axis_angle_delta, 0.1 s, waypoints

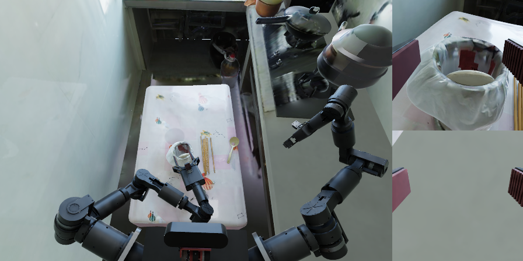R 443 -433 405, 25 -1 -97, 61 -77 17, 86. L 443 90 215, 87 37 -32, 41 -91 7, 77. Camera -117 -5 1370, 53 2 -85, 3 -100 0

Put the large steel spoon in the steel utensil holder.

right position: 0.0 0.0 0.0; rotation: -0.02 0.62 -0.78 0.1
left position: -5.7 0.8 -2.5; rotation: -0.70 0.65 0.30 31.0; gripper: 7.7
